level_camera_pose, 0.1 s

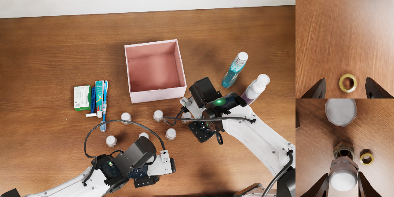R 159 825 224, -1 100 4, 79 -2 61, 31. L 11 852 109, 53 84 12, 17 3 -99, 43. Camera 894, -2 93 37, 100 2 0
R540706306499600504579498561031 L503713277553584512517503401043

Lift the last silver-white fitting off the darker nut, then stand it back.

R540706306499600504579498561019 L502715277552585511516503401044
